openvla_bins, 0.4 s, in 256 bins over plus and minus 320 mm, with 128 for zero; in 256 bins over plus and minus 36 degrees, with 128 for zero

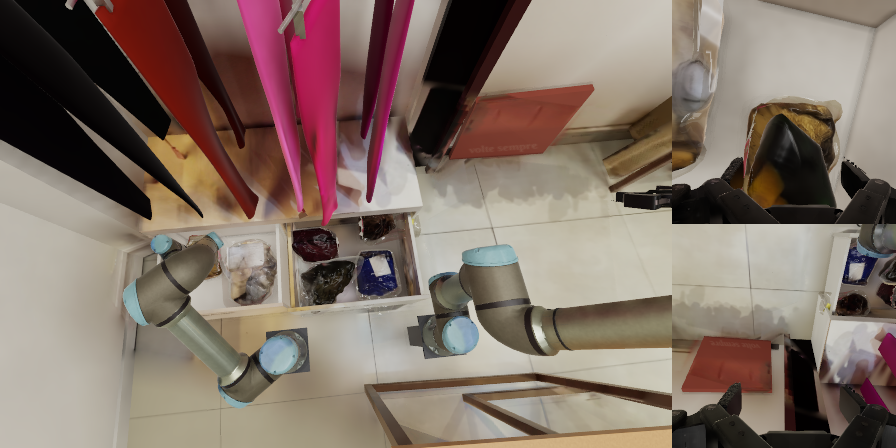R 660 -67 721, -4 -17 98, -99 14 -2, 88. L -670 174 1557, 0 32 95, -96 28 -9, 87. Camera 1764, 0 -32 -95

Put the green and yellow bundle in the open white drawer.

128 128 128 128 128 128 255 128 129 129 128 128 128 255
